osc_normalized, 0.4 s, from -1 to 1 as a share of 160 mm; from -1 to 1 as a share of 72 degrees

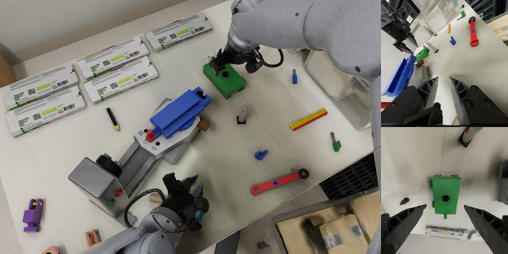R 569 -335 78, 25 3 -97, -12 99 0, 81. L 321 -101 59, 47 -70 -54, -80 -8 -60, 22. Camera 117 23 809, 41 -21 -89, -47 -89 0

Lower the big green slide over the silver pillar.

[0.004, 0.003, -0.045, 0.000, 0.000, 0.000, -1.00, 0.000, 0.000, 0.000, 0.000, 0.000, 0.000, 0.44]
